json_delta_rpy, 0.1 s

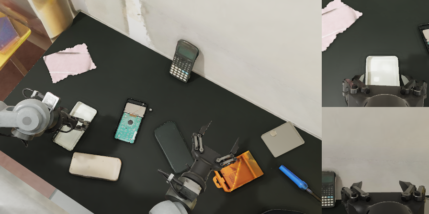R 479 -259 213, 98 -1 -20, -1 -100 -2, 89. L 329 193 23, 42 2 -91, 4 -100 0, 89. Camera 139 -261 1117, 32 20 -93, 53 -85 0

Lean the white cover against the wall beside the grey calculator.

{"left": {"position": {"x": 0.6, "y": 0.5, "z": -1.7}}}
